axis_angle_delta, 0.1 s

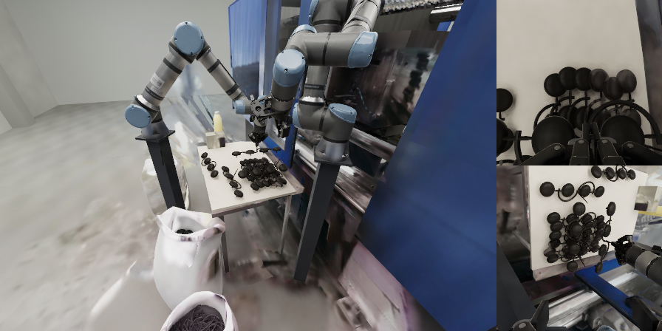R -164 -236 474, 64 14 -76, 60 52 61, 88. L 209 -82 205, 23 16 -96, 52 -85 -2, 6. Camera -892 -316 745, 82 22 -53, 26 -97 0

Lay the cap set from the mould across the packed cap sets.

right position: 0.0 0.0 0.0
left position: 0.3 -0.1 -5.3; rotation: 0.15 -0.98 0.08 0.3; gripper: 0.0
